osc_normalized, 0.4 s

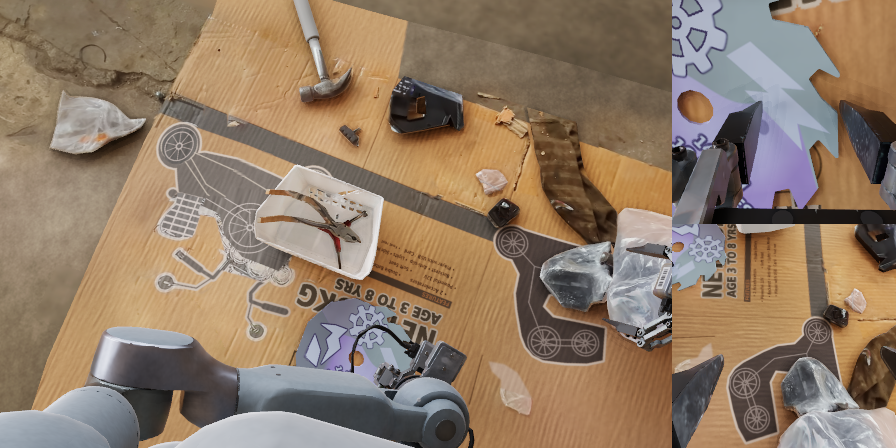R 426 -282 262, 24 60 -76, 97 -12 21, 100. L 260 -40 8, 24 12 -96, -23 -96 -18, 50. Camera 97 22 1197, 32 9 -94, 26 -97 0

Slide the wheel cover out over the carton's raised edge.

[0.000, 0.000, 0.000, 0.000, 0.000, 0.000, -1.00, 0.014, 0.099, 0.008, 0.000, 0.000, 0.000, 0.01]
